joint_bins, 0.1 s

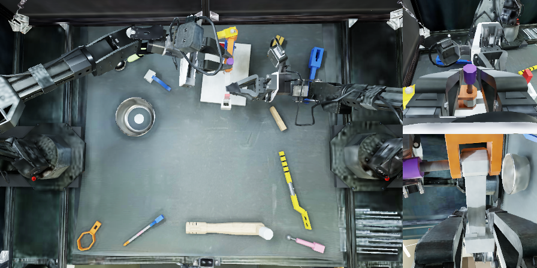R joints -41 11 52 -41 -69 107, 171 -62 164, 5 100 -2, 0 -2 -100, 18. L joints 38 13 10 -89 40 107, 220 -53 226, -11 -94 -33, -99 12 -2, 15. Camera 1 -7 855, 8 2 -100, 0 -100 -2

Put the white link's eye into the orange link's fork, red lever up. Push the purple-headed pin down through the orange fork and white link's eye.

128 128 128 128 128 128 2 128 128 128 128 128 128 0
